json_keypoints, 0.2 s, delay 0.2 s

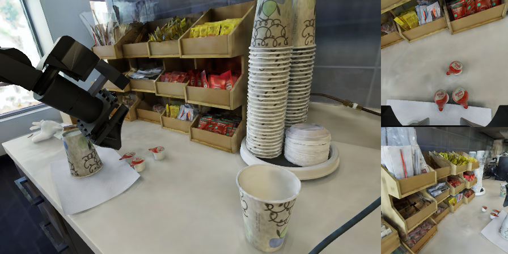R 418 -33 101, 70 11 -70, -13 -95 -28, 46. Camera 206 -502 320, 67 63 -39, 66 -75 -10
{"arm": {"points": [333.5, -46.8, 185.4, 422.0, -1.5, 110.4, 413.5, -64.5, 91.7]}}

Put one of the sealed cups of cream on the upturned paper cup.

{"arm": {"points": [338.9, -45.0, 174.1, 427.0, -0.6, 98.0, 421.8, -65.8, 83.4]}}
